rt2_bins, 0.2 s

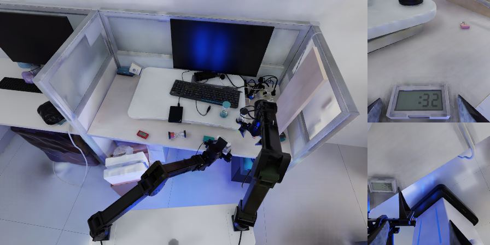R 341 -400 162, -1 0 -100, -70 -71 1, 64. L 391 -302 14, 64 -65 -41, -71 -71 1, 81. Camera -103 -49 989, 57 -3 -82, -6 -100 0

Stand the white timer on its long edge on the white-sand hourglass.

0 132 134 123 128 128 127 18 123 134 131 128 128 128 18
